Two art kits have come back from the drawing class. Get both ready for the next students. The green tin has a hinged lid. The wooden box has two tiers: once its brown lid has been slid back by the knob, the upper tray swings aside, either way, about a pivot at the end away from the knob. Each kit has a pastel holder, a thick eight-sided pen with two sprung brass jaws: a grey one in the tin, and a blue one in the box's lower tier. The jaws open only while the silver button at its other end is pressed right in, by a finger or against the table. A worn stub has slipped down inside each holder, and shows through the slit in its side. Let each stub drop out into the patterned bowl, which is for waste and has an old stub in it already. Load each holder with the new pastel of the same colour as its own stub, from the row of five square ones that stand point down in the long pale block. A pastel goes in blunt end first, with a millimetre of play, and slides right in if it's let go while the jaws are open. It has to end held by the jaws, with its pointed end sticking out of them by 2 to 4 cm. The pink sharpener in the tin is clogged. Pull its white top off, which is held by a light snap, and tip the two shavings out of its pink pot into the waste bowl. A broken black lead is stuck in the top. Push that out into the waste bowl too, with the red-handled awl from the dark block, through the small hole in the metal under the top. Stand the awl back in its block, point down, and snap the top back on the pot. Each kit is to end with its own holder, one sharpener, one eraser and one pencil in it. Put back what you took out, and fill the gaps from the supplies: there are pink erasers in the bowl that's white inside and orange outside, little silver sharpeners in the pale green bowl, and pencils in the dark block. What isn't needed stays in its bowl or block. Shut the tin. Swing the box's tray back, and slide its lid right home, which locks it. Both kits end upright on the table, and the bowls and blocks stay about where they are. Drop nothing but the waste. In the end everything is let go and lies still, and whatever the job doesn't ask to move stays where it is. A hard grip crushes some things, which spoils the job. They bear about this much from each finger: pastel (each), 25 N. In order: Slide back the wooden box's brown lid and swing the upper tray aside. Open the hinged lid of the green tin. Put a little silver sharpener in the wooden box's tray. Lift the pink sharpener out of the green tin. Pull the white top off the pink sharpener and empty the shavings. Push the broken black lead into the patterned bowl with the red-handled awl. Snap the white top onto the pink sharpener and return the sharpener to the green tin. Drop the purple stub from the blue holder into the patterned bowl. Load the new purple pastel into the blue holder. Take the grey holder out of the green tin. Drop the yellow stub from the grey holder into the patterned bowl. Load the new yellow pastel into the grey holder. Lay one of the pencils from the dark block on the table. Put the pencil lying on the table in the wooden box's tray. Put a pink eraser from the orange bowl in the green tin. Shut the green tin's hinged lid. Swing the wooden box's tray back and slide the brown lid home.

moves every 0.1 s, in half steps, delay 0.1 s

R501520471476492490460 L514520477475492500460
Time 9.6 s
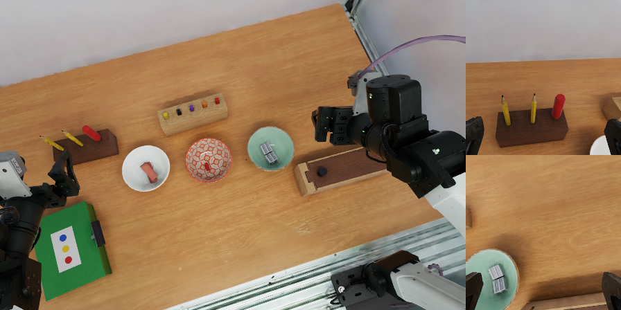C572 R549643319480575563598514514093 L407636294493534594599491511093

R502540442454486479460 L527538454451484501460
R503554419434478470463 L536550434430476503464
R501554406425474465487 L537538424422474507488
R503554394421470466492 L527544414417468509493
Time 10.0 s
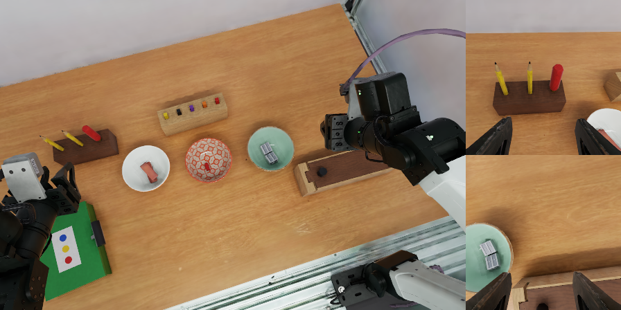C572 R549649313485588545598509516045 L412642289489554584598493517046

R506556384417470465500 L522562404409464509500
R508550404433476472500 L521574395405462507500
R507542425452482480500 L520578393403462507500
R507524452472488489500 L520574387403460509500
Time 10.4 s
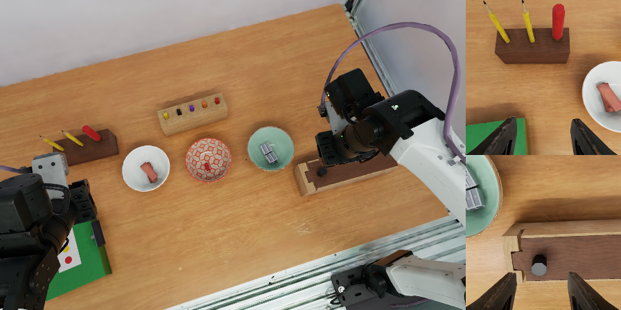C572 R549659300496600509597502525041 L419649280479581555596505528043

R504514468483490493500 L522562385405462509500
R504512476489492494500 L522554385407462510500
R502510480489494494500 L523548383408462512500
R502508482490494497500 L512540399429470511500
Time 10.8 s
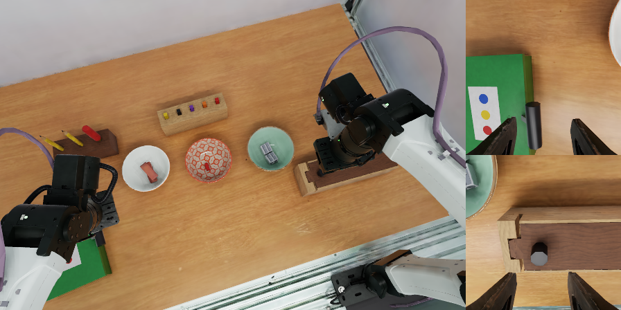C572 R550660297498600503596501527041 L425660268473595512591522535043

R501506484492494498500 L501530418448478511500
R501504484492494498500 L490512438470484509500
R503504484493496496500 L489506456479490508500
R502504486493496496500 L488504465483494507500
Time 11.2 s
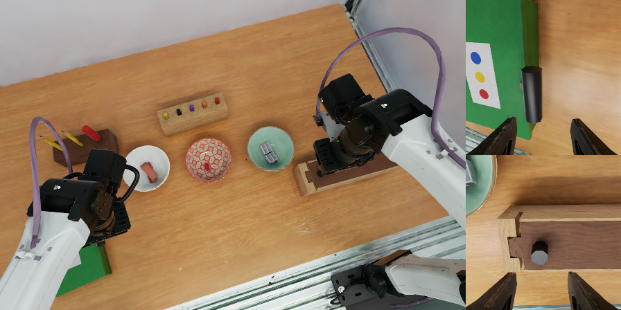C572 R550661296498600501596501528041 L427665260471595488587532538043

R502504488495498496500 L489504469483496507500
R502502494 L491502470486498506500
L492500472487498506500
L491498474487498506500
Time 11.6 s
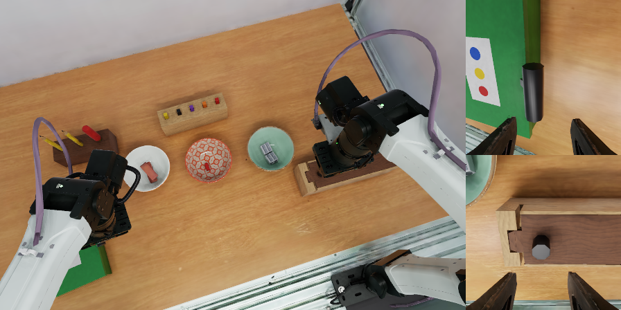C572 R550661295500600499596501529041 L427666259471595486586533539043

L491498474487498506500
L490498478490498505500
L493498483492500504500
L497498491
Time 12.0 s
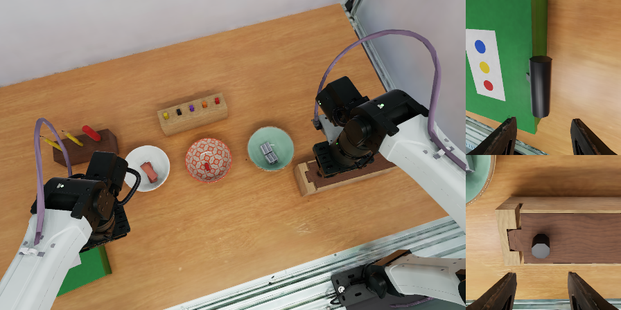C572 R550661294500600498596501529041 L426666256469593482585536538043

L499498496
hold
hold
hold
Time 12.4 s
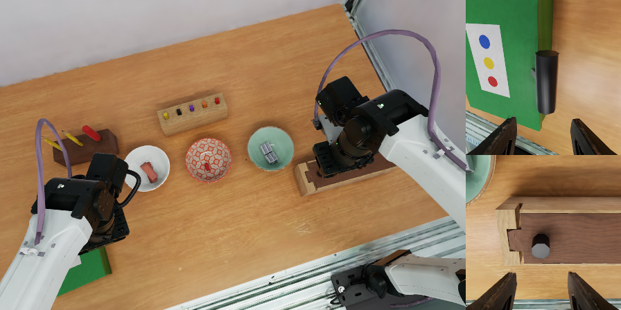C572 R550661294500600498596501529041 L426666255468593480585537537043

hold
R496524507 L496506507
R493546510 L490512511
R493548510 L490512511
R493548510 L488518511
R494540513507500504500 L488520511
R494530511507500504500 L490516511
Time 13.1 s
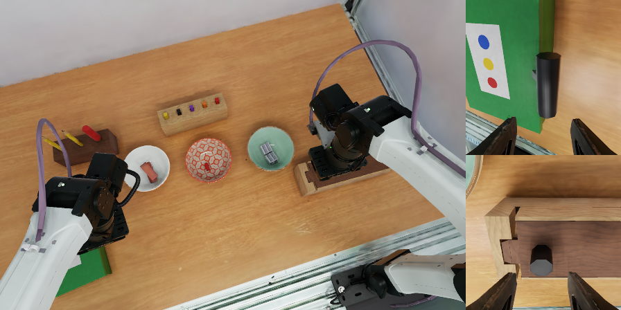C572 R550668294501600496595500530041 L425667255468592479584538538043

R497522510507500504500 L490522511
R494514511507502504500 L488524511
R498514508505502504500 L487528508
R498512506 L488526511
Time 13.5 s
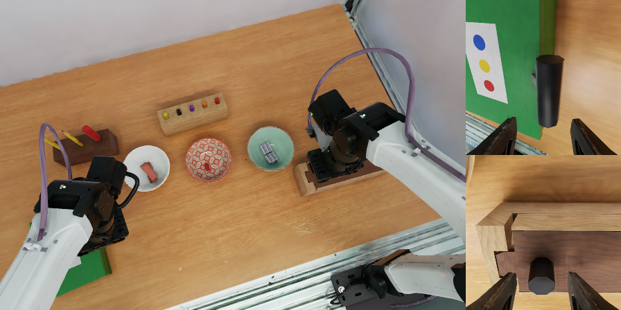C572 R550672294501600497595500530041 L424670254468592478584538538043

R498508506 L489520513505502497500
R498504506 L491518514507502498500
R498502506 L490518511505502497500
R499502504 L491522508504504499500
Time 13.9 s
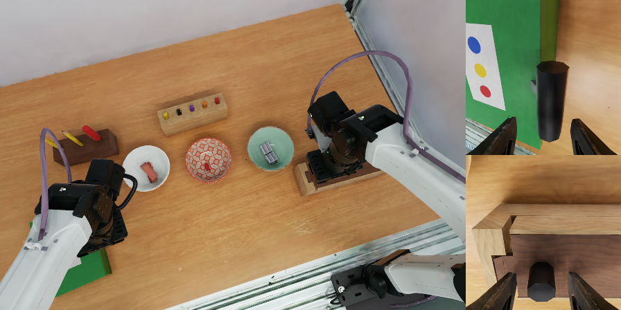C572 R550673294500600497595500530041 L423672253468592478584538539043

R499502504 L493516508504504499500
L494512511504504499500
R499498504 L495506515507504498500
R499498504 L495504515507504498500
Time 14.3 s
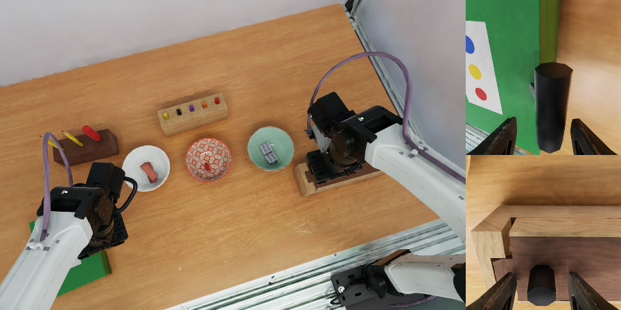C572 R550674294500600498595500530041 L422674252468592478584538538043

L496504513504504499500
L496502513
L496502511
L498500508
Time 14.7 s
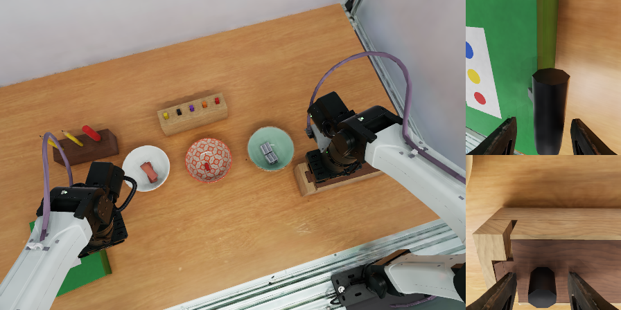C572 R550674295500600498595501530041 L422675253468592479584538538043

L498500506
hold
hold
hold
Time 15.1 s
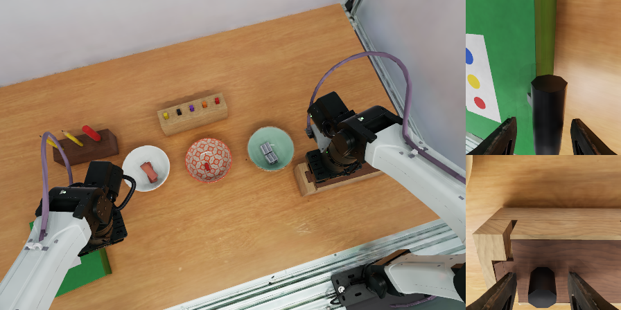C572 R550674295500600498595501530041 L422675254468593480585537538043

hold
R501498498500500500468 L500500500500500500471
R501498498500500500468 L500500500500500500471
R500498500500500500481 L500500500500500500481
R500498500500500500492 L499498497500500500494
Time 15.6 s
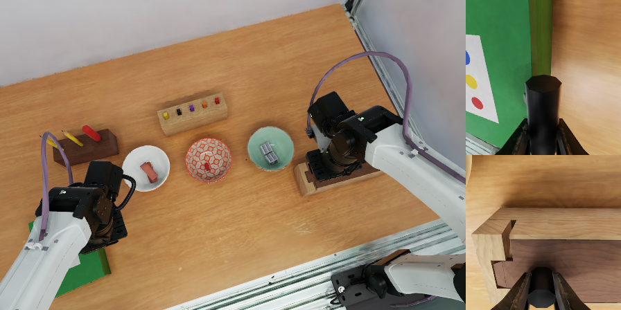C572 R550674295500600498595501530018 L422675254468593480585537538019

R500498500500500500492 L499498497500500500494
R500498500500500500492 L499498497500500500494
R529498507 L497478495500500500505
R558498516 L497458491
R568498518 L497450491
R577498521 L492432487
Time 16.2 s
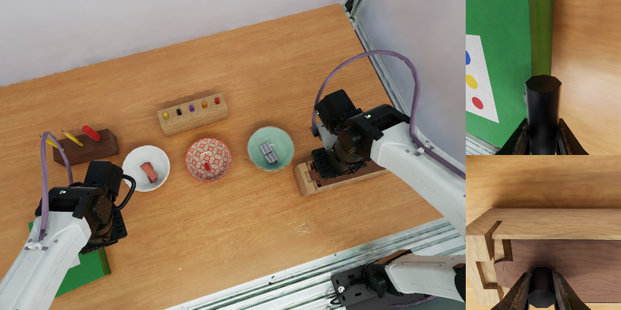C572 R554674296500600499596501528018 L422674254468593480585537538019

R577498516 L486420485
R572500512498494499490 L487422483
R575500514498492499490 L479420481
R577500514498492499490 L476418478
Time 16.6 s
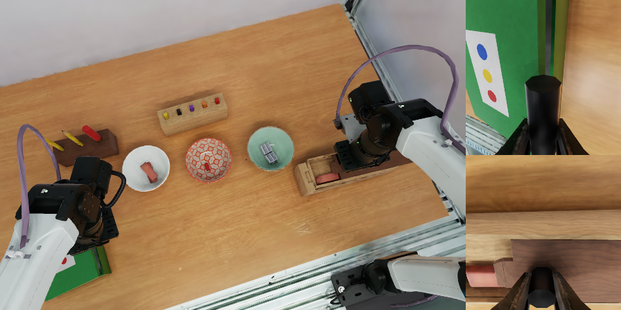C572 R566674300500600499596501526018 L420667254469593480585537538019

R563500512498492499490 L479428481
R557502512499492496490 L472424476
R551504510499492491490 L467422473
R538504512498510493490 L457416469
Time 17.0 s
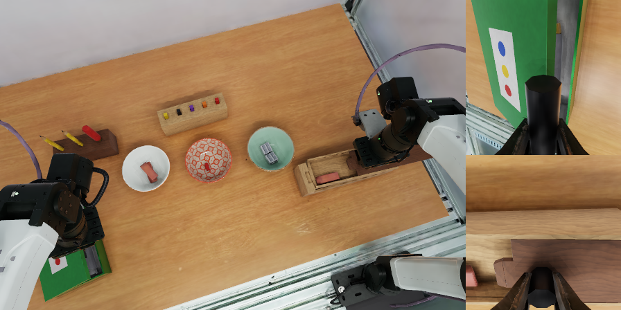C572 R576674303499600501596501527018 L416659252469593480585536539019

R526504517498526493490 L452414466
R514504521498542493490 L447422462499506502500
R510504526498554493490 L443428461499506502500
R512504529498560493490 L438438459499508502500
